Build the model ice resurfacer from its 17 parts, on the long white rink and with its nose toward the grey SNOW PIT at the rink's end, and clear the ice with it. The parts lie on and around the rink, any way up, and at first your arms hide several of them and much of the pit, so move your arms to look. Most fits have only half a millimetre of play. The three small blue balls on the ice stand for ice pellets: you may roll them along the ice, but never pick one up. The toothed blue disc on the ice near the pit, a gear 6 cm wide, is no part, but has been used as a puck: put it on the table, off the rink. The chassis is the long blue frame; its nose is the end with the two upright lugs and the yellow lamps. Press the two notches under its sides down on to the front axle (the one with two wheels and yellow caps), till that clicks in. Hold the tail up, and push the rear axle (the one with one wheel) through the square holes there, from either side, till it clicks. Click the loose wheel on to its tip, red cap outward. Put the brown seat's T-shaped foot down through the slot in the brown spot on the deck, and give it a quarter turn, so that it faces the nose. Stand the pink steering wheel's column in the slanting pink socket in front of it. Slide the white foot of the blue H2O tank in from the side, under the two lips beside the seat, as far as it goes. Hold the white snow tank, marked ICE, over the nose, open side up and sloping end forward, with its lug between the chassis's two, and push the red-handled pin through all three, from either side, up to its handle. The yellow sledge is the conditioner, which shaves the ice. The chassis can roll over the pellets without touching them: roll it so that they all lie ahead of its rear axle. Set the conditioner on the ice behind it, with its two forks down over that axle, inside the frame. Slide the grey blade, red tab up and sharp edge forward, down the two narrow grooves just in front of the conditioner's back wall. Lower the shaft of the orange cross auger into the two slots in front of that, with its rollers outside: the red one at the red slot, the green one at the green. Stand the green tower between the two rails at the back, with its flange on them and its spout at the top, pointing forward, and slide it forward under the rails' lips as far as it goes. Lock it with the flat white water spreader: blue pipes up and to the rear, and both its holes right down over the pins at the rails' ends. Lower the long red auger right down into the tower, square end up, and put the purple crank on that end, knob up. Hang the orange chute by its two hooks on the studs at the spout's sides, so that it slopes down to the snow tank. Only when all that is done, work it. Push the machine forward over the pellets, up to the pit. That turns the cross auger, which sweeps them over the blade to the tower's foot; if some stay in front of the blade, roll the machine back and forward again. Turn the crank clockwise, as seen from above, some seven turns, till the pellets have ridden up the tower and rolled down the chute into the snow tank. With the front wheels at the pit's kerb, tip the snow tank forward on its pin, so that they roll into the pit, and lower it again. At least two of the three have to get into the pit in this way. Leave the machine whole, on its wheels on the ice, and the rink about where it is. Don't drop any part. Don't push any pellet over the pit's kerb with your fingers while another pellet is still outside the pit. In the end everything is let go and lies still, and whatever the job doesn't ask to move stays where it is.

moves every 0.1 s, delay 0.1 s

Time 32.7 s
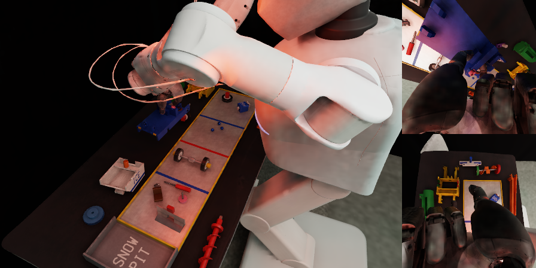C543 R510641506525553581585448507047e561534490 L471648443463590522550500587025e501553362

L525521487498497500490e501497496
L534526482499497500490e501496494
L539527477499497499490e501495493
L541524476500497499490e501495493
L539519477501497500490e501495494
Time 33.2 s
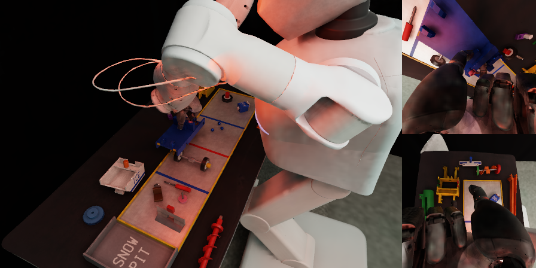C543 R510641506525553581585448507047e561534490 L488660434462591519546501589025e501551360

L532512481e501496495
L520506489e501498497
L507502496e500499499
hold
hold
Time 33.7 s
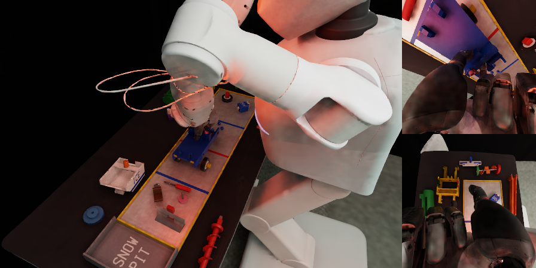C543 R510641506525553581585448507047e561534490 L499665428462591518544500590025e502550359

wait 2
L499501499
L500503499
L500503499
L500503499
L500504500e503497511
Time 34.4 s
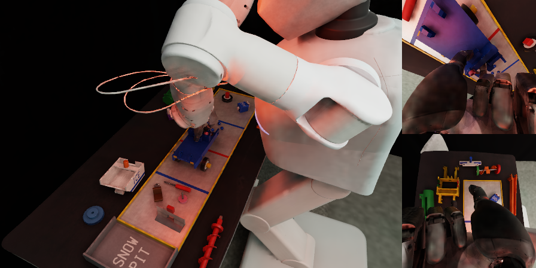C543 R510641506525553581585448507047e561534490 L499666427462591518544500590025e502550359

L500504500e504496514
L500503500
L500503500
L500503500
L500504500
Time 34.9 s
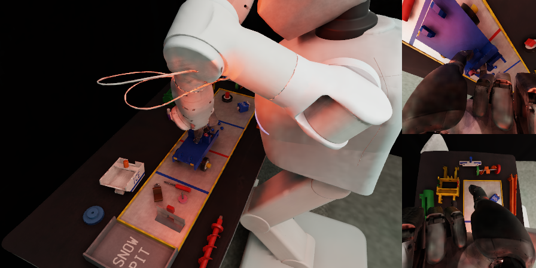C543 R510641506525553581585448507047e561534490 L499667427462591518544500590025e502550363

L500504500e502499509
L500504500e503498510
L500503501
L500503500
L500504500
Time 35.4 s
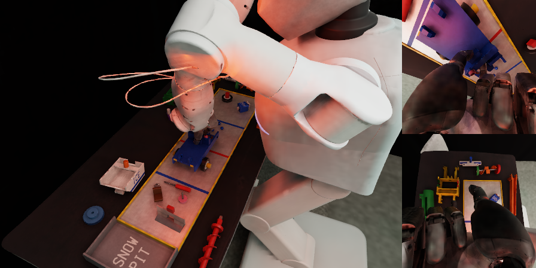C543 R510641506525553581585448507047e561534490 L499669427462591518544500590025e503550365

L501504500
L501504500
L500502500
L500502500
L499504500
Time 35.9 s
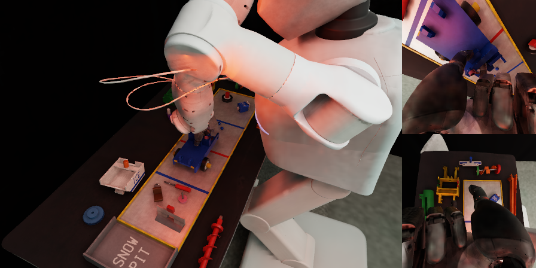C543 R510641506525553581585448507047e561534490 L499671427462591518544500590025e502552366

L500504500
L500504500
L500504500
L500502500
L500502500
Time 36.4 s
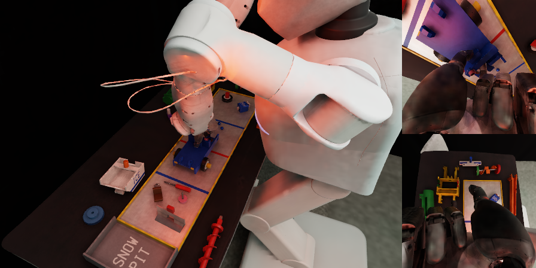C543 R510641506525553581585448507047e561534490 L499673428462591518544500590025e502553366

L500504500
L500504500
L500504499
L500504499
L500503500
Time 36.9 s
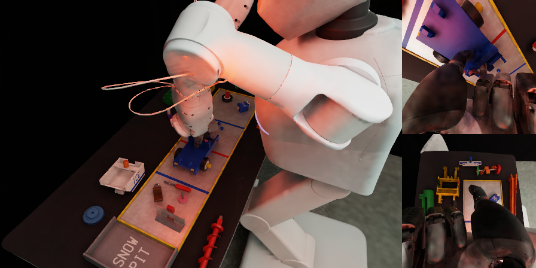C543 R510641506525553581585448507047e561534490 L499674427462591518544500590025e501554367

L500503500
L500503500
L500503500
L500503500
hold
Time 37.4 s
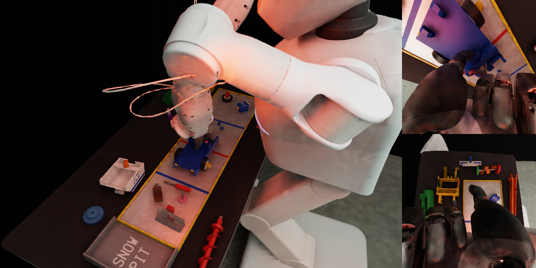C543 R510641506525553581585448507047e560535490 L499676428462591519544500590025e501555367

L500500500
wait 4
R496506494497500502500e498504502
R486522479490500507500e494514506
R474540461481501512500e489526511
R467549447474504517500e487537515
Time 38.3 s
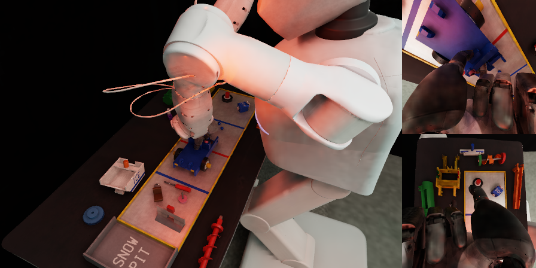C543 R504651497519567572590459515047e558541493 L499676428462591518544500590025e501555367

R464549442470510521500e488545517
R464544446470517521500e491548516
R468536457472521520500e494548514
R474528471476523517500e499543511
R482520485483521512500e501533508
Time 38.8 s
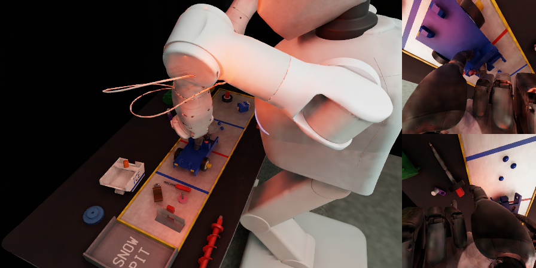C543 R485671471501597524600501494047e554562500 L499676428462591518544500590025e501555367

R491512494490513507500e501520505
R498504499496505502500e501507502
hold
hold
hold
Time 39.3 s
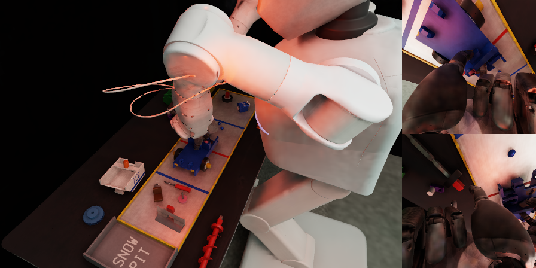C543 R483674470497599515598505482047e554569501 L499676428462591518544500590025e501556366

hold
L499499501501496498490e498502494
L498494503501487493490e493508478
L496488504500478487490e490513462
L496484502501474483490e491516454
L496483498501477483490e495516457
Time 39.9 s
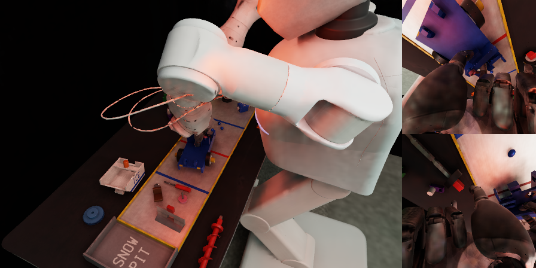C543 R483674470497599515598505482047e554569501 L498671429474596510516494599025e498559356

L498488497500485487490e498511471
L499495499500495495490e500504489
hold
hold
hold
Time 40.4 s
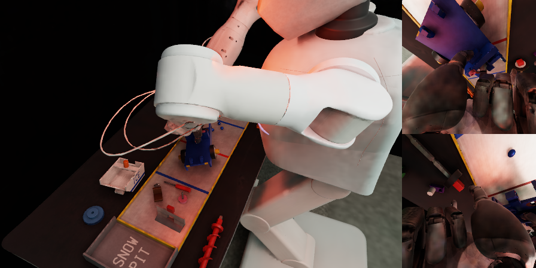C543 R483674470497599515598505482047e554569501 L497668428484598507502493600025e497563346

hold
R499506500501500500486
R499512501501500499486
R500512501
R500511501
R500511501500500499500
R500511500
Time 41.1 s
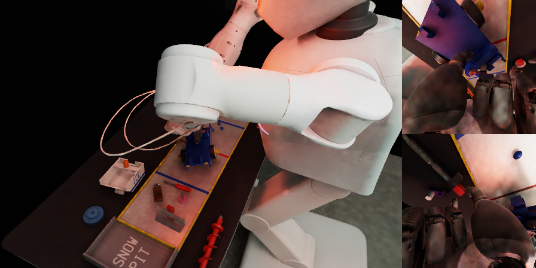C543 R482680471499599516598504482032e553573500 L497668428484598507503493600025e497563346

R500507500
R500506500
R500507501500500499500e495501494
R500506500e495499494
R499501499500500500467
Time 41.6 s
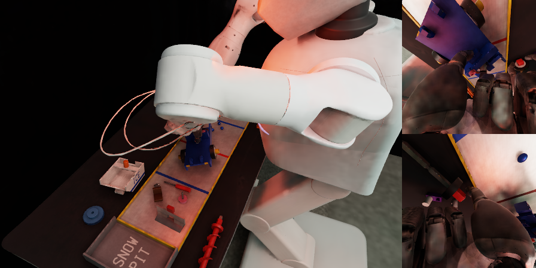C543 R482683471500599516598503481032e551575498 L497668428484598507503493600025e497563346

R500500500500500500467
R500501500500500500487
R500501500500500500487
R500500500500500500487
R500485500
R500470500
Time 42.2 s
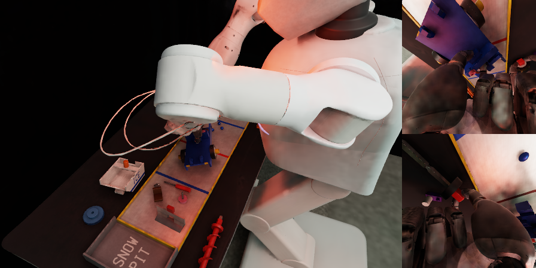C543 R482682471500599516598503481015e551574498 L497668428484598507503493600025e497563346

R499480501
R499495501
hold
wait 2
R500494503500497502490e503494503
R502478507500488507490e511479508
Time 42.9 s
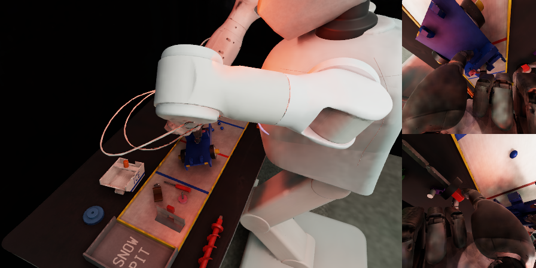C543 R482676471500599516598503482015e554567500 L497668428484598507503493600025e497563346

R508461509500478511490e522464514
R519452506499473512490e531457516
R529454498497472510490e535459514
R532462493497475507490e533468511
R523476493498484505490e523481506
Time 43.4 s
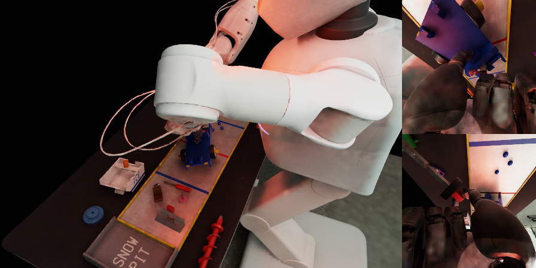C543 R494654471475597505593522530015e566550506 L497668428484598507503493600025e497563346

R509490497499494502490e509493502
R501498500
hold
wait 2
R504500490500493500490e497499497
R516502466502474499490e488495489
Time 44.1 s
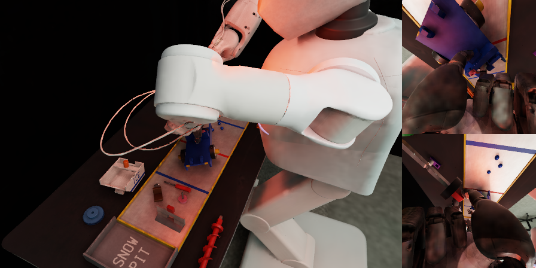C543 R497651469473596502589524538015e568546505 L497668428484598507503493600025e497563346

R535505447505453497490e478490479
R555510447507441494490e474488472
R567513464509439491490e474489470
R562511485510447491490e479491472
R539506498507466494490e487494481
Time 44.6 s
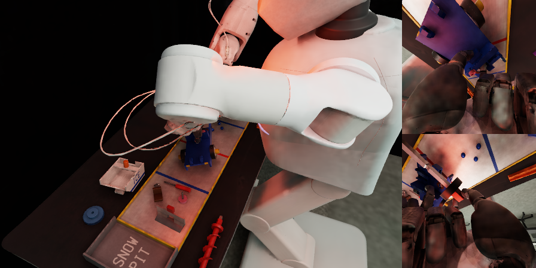C543 R526656448489599495516507599015e559542495 L497668428484598507503493600025e497563346

R514502501503488497490e495498493
R502501500
hold
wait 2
R506498500
R512497500
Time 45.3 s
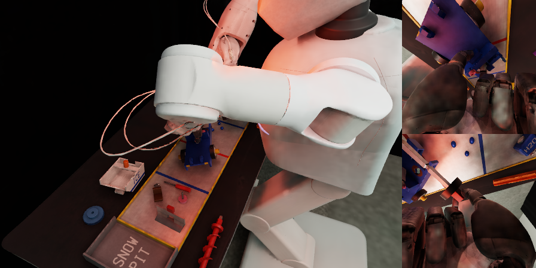C543 R530657449492600496505504600015e557541492 L497668428484598507503493600025e497563346

R513496500499500500490e514501516
R508497500e513504517
R509498499
R513497499499501500490
R513497500
